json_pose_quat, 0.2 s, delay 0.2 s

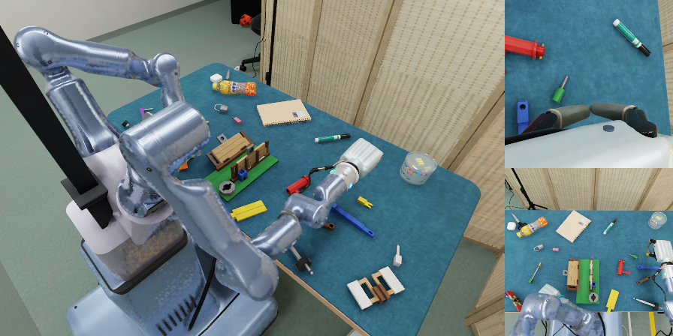R 507 -319 164, 41 40 -82, 90 -6 42, 0, tips -6 84 129, -3 111 135, -12 86 85, -30 85 81, -49 91 78. L 275 185 32, 0 -1 -100, 52 85 0, 39, tips -8 65 135, -6 126 143, 5 86 86, 23 87 81, 41 93 79. Camera -130 -521 780, 49 47 -73, 68 -73 0
{"right": {"position": [0.507, -0.319, 0.164], "rotation": [0.009, 0.662, 0.687, 0.299], "gripper": 0.000, "thumb": [-0.006, 0.084, 0.129], "index": [-0.003, 0.111, 0.135], "middle": [-0.012, 0.086, 0.085], "ring": [-0.030, 0.085, 0.081], "little": [-0.049, 0.091, 0.078]}, "left": {"position": [0.275, 0.185, 0.032], "rotation": [0.002, 0.270, 0.963, -0.003], "gripper": 0.039, "thumb": [-0.008, 0.065, 0.135], "index": [-0.006, 0.126, 0.143], "middle": [0.005, 0.086, 0.086], "ring": [0.023, 0.087, 0.081], "little": [0.041, 0.093, 0.079]}}

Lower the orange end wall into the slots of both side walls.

{"right": {"rotation": [0.009, 0.663, 0.687, 0.299]}, "left": {"position": [0.275, 0.184, 0.016], "rotation": [0.003, 0.271, 0.963, -0.004], "gripper": 0.043}}
